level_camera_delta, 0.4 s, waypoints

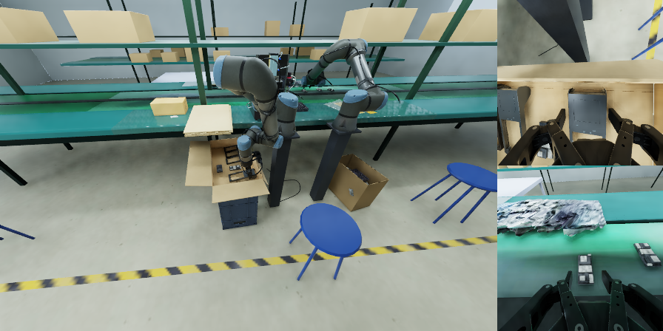R 643 470 1958, -7 71 70, 99 0 10, 62. L 4 760 849, 12 97 22, 24 19 -95, 85. Camera 1254, 0 63 78, 100 0 0

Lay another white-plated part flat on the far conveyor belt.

R500500500 L500480500500500500501
